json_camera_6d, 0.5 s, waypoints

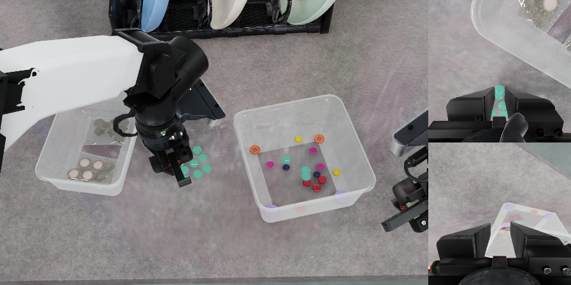R 247 69 669, -20 15 97, -87 43 -24, 27. L -65 36 805, 9 56 82, -36 -75 55, 13. Camera 717, -3 -54 -84
{"right": {"position": [0.247, 0.069, 0.669], "rotation": [0.452, 0.891, -0.044, -0.870, 0.430, -0.243], "gripper": 0.027}, "left": {"position": [-0.065, 0.036, 0.805], "rotation": [-0.928, 0.349, -0.130, -0.360, -0.753, 0.551], "gripper": 0.013}}

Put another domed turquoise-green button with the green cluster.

{"right": {"position": [0.188, 0.025, 0.699], "rotation": [0.435, 0.871, -0.230, -0.896, 0.392, -0.208], "gripper": 0.022}, "left": {"position": [-0.066, 0.026, 0.791], "rotation": [-0.925, 0.357, -0.133, -0.369, -0.754, 0.544], "gripper": 0.028}}
